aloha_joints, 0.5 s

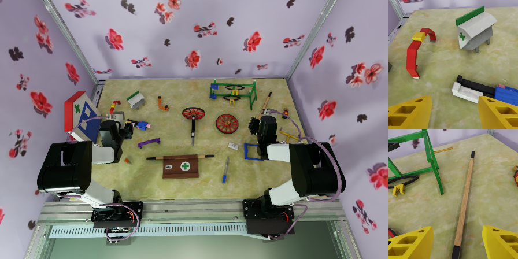R joints 4 89 25 35 14 14, 383 -329 80, 86 -21 -47, -29 -95 -10, 49. L joints 2 91 23 41 -3 3, 383 334 70, 88 10 -46, 7 -99 -7, 46. Camera -106 -5 847, 50 -1 -86, -1 -100 0
[0.031, 1.595, 0.400, 0.720, -0.048, 0.055, 0.49, 0.069, 1.549, 0.436, 0.609, 0.250, 0.253, 0.52]

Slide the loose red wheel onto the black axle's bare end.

[-0.058, 1.627, 0.766, 0.210, 0.446, 0.529, 0.32, 0.154, 1.603, 0.918, -0.275, 0.245, 0.897, 0.45]
